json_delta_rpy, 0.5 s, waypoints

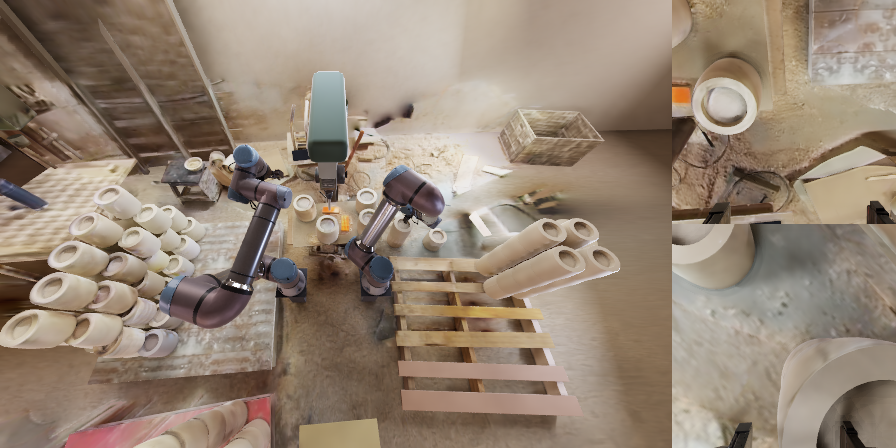R 449 -516 257, 0 0 -100, -71 71 0, 60. L 382 298 750, 48 2 -88, -1 100 2, 88. Camera -340 -8 1534, 51 -1 -86, -1 -100 0

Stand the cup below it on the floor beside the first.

{"right": {"position": {"x": -0.7, "y": 0.0, "z": -1.1}, "grip": 0.23}}
